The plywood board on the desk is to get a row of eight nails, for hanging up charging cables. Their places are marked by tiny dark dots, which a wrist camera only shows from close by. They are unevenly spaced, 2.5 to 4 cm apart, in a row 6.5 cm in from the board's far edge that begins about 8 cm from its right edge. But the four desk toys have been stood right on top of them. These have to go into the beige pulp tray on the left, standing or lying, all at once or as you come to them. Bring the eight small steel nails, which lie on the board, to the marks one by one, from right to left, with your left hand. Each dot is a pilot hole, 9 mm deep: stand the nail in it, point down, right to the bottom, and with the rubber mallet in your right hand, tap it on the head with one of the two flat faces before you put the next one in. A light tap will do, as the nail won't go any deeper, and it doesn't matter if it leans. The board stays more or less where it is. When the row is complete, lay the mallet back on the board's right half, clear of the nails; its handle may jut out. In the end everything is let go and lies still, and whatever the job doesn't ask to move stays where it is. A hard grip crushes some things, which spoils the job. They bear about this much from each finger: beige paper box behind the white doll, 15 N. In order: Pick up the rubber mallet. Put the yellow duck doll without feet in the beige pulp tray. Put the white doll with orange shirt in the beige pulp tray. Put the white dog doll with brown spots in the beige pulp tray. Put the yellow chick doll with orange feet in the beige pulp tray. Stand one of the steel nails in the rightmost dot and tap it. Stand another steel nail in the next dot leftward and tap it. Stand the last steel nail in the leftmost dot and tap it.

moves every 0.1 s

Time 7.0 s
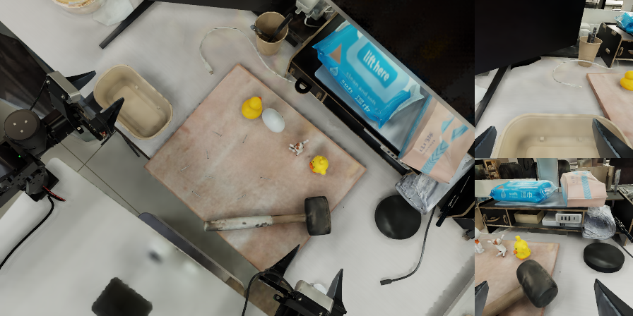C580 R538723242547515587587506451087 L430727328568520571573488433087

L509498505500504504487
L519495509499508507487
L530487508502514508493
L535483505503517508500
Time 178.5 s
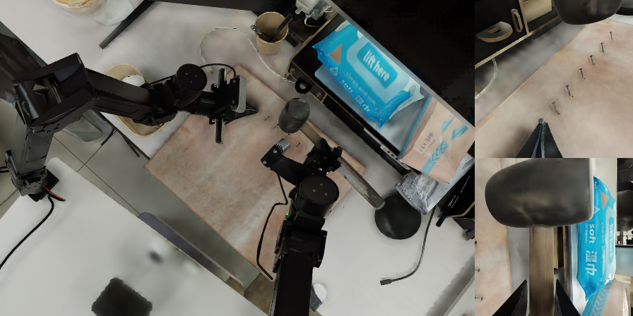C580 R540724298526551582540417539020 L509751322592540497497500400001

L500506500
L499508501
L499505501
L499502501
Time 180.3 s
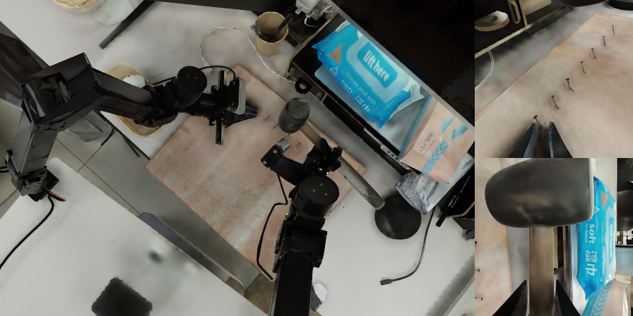C580 R540724298526551582540417539020 L508754322592540498498499400012

L492494499491489501500
L491493500487484502500
L493492501486482501500
L494492500486482501500
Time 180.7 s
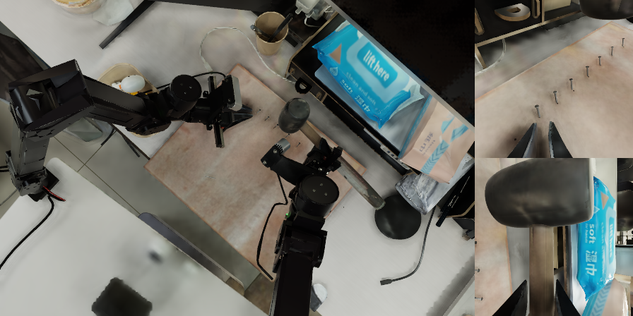C580 R540724298526551582540417539020 L505752321590542507514487402012

L493494499485482502500
L492495497485482502500
L491497496485481502500
L491497495485481502500
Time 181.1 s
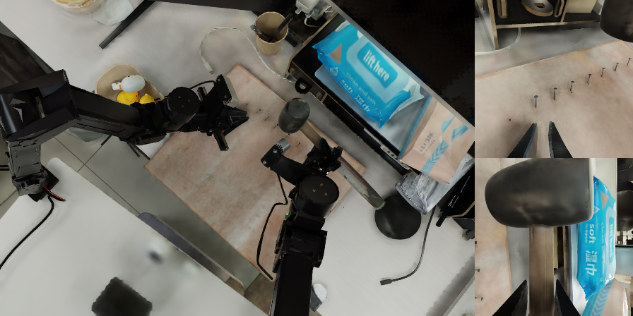C580 R540724298526551582540417539020 L502750318586547519537468413012

L491497494485481502500
L491498493485481503500
L491500493485481503500
L491500493485481503500
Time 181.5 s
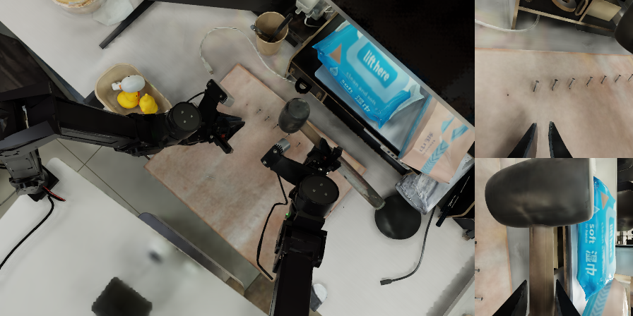C580 R540724298526551582540417539020 L500749314580554528555455430012

L491499493485481502500
L492498492485481502500
L492499492486481503500
L491499492486481503500
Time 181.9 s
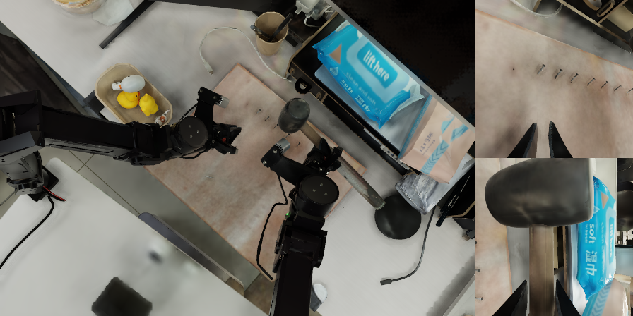C580 R540724298526551582540417539020 L498749310571561534569445453012

L490499493486480503500
L490499493486480503500
L490499492486480503500
L490500492486480503500
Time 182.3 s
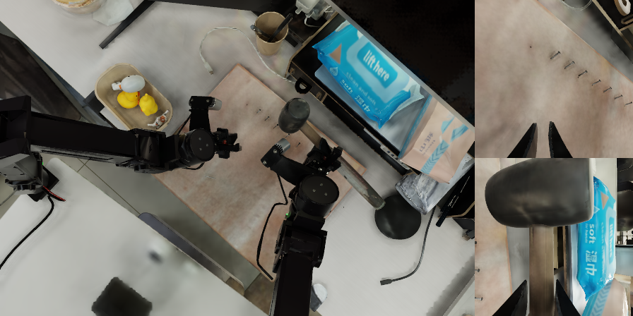C580 R540724298526551582540417539020 L496748306563569537578441477012

L490500492486481503500
L489499492486481503500
L489498492486480503500
L489498492487480503500
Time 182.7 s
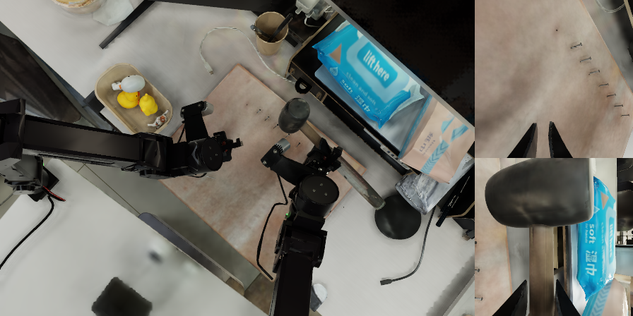C580 R540724298526551582540417539020 L493748301552578535581442510012

L488499492487481504500
L488500491487481504500
L488501490487481504500
L488502489486482504500
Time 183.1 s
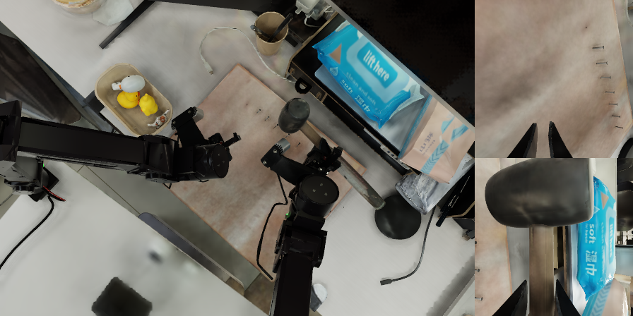C580 R540724298526551582540417539020 L491747297542585532576448538012

L488501489486482505500
L488501489486482505500
L488501488486482504500
L488502488486482504500
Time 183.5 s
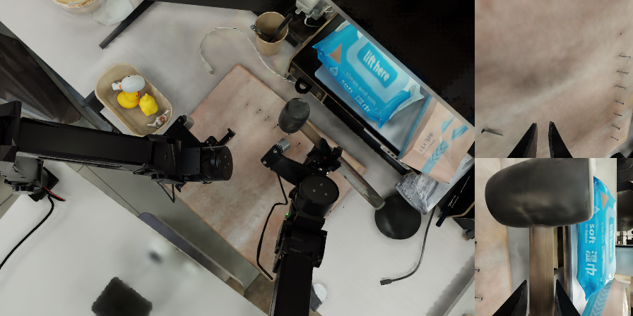C580 R540724298526551582540417539020 L489746293534591524566459562012

L488501488485482504500
L488501488485482505500
L488501488486482505500
R491504511500497500490 L489502489486482505500
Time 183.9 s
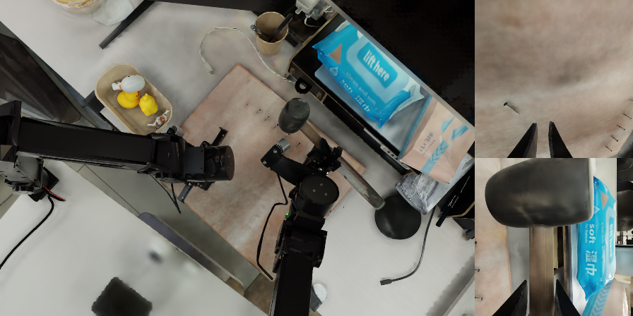C580 R540724298526551582540417539020 L487746289528595515554472580012

R481509522500494500490 L489503490486482504500
R483508519500495500490 L491502494491488504500
R484510518500495500490 L492503495493490504500
R486510520500495499490 L493503496493490503500
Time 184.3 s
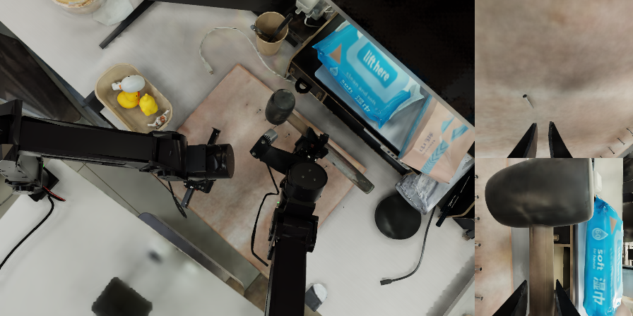C580 R534727304521552583538418542020 L485746286524597506540485590012

R486512520500494499490 L493504496492490503500
R486510516500494499490 L493503497494492503500
R491509513501496500490 L493505498495493504500
R493508510501497500490 L493506498495494504500
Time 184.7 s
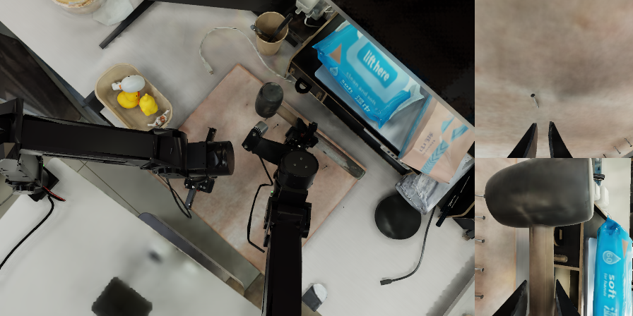C580 R529732311516552584535418544020 L485748284523597500529493595012

R494508508501497500490 L493506499496495503500
R494507507501497500490 L494505499497496503500
R494506506501497499490 L495505499497496503500
R495505506501497499490 L495504499497496502500
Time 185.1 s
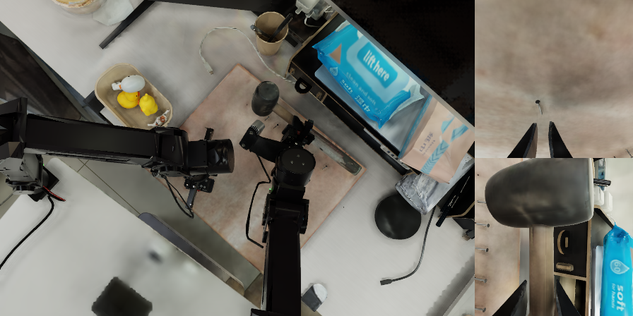C580 R527734313514552584534417545020 L484749284522598497524497597012

R495506506501497500490 L496504499497496502500
R495506506 L495504499497497502500
R496504504 L496502499498498502500
R497501503 L495502500
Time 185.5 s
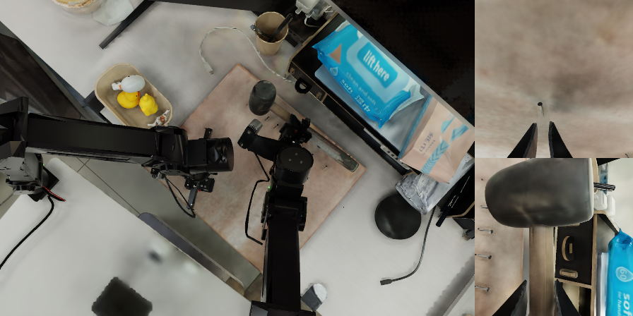C580 R526736314513552585534417545020 L484750284522597495522500598012

R498500502 L495501500
R499501501 L496501500
R499501501 L495501500
R499501501 L496501500
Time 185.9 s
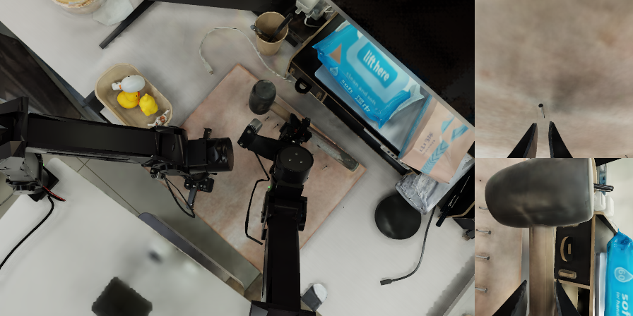C580 R526736314512551585534417545020 L483750284521598495521500598012

R499502501 L497501500
R499501501
hold
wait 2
R498514499499500498490 L500505500501502500500
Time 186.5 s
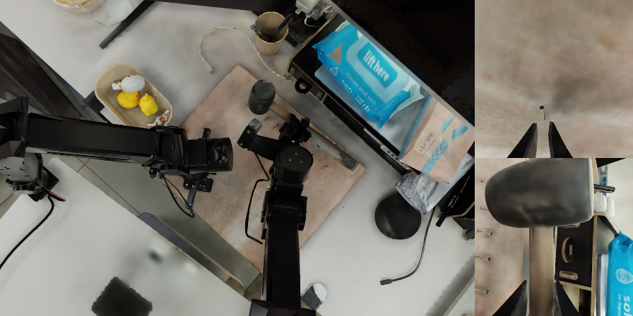C580 R526736314512551585533417545020 L483750284521598495521501598012

R497529499498501497490 L500510500501504500500
R499525497498502498490 L501513500501504500500
R501513496 L502513500
R503493497 L502507500
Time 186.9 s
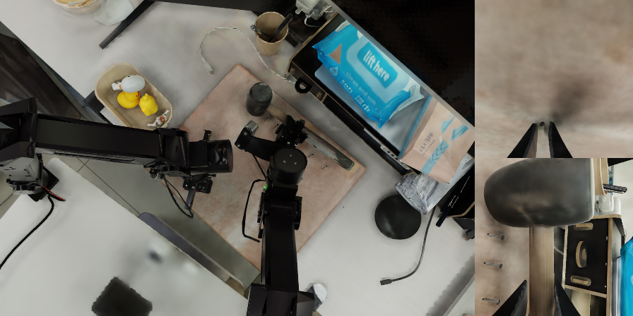C580 R525741315513551585532416545020 L482754284519598495524500597012

R505479498 L503504501
R513475487498504500490 L502504501500501499488
R520476478499506500490 L502504500500501499488
R517490480498506500490 L500504500
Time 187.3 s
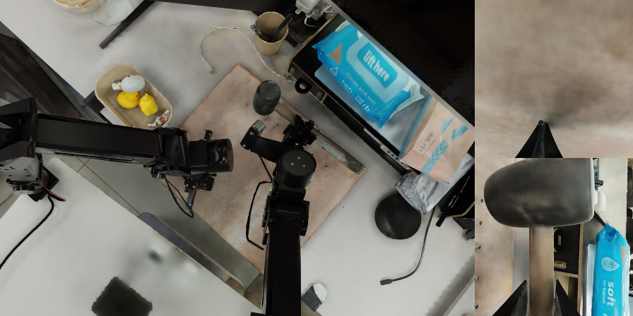C580 R528732312516550585532416543020 L483754284521598494524501597001

R516498476497507501490 L500504500
R517496471497508501490 L500504501
R515494478498507501490 L500504500
R515486483499507500490 L500504500
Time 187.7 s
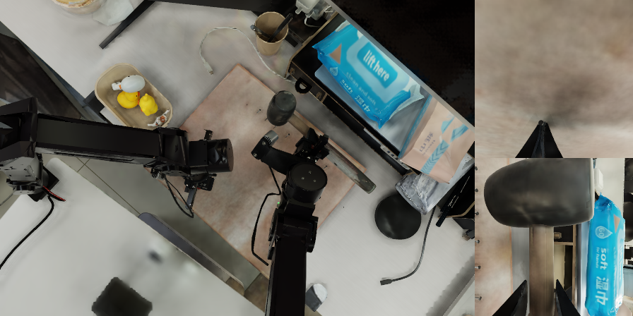C580 R535728304523551583536416541020 L483754284521598494524500597001

R511484484498506501490 L500504500
R509484486498505501490 L500504500
R506492492499504501490 L500498500
R504499495499503500490 L500492500
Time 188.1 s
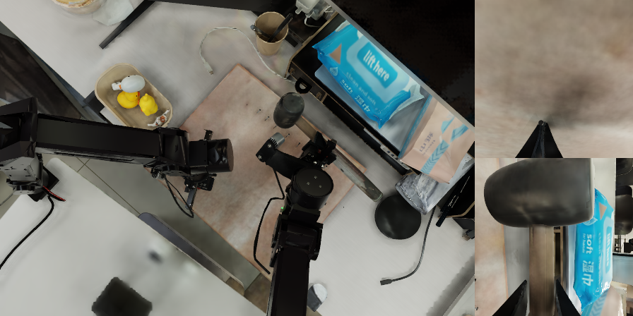C580 R538723301526551582538416540020 L483754284520598494524501597001

R502502496 L499489500501503499499
R502502496 L500486500502505498499
R502502496 L501486500502506497499
R501502496 L501487500502506497499
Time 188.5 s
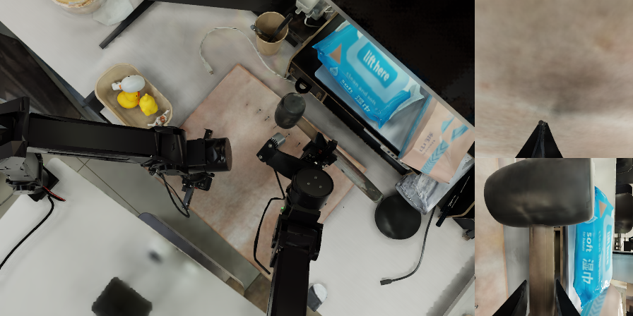C580 R538723301527551582538416540020 L482751283521598494529499596001

R501502497 L502487500502505497499
R501502498 L502488500502505497499
L502488500502505497499
L502490500502504497499
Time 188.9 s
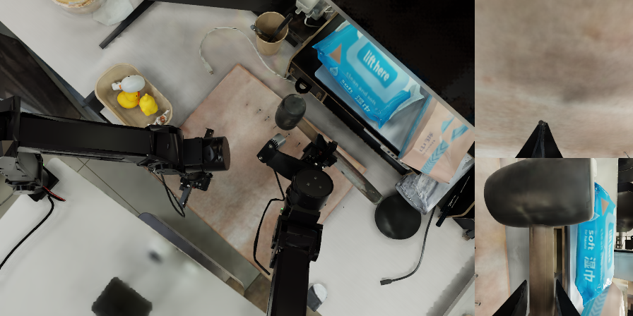C580 R538723300527552581538417540020 L482748283522597494534498594001

L502493500501502498499
L502495500
L502495501
L502495501
L502495501
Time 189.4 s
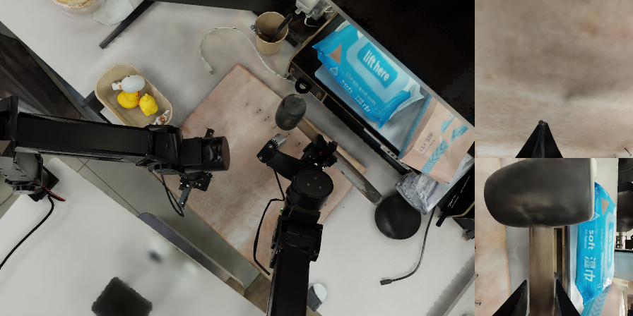C580 R538723300528552581539417540020 L483747283523597494535497593001

L501496501
L501498501
hold
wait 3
L501495504505505500499
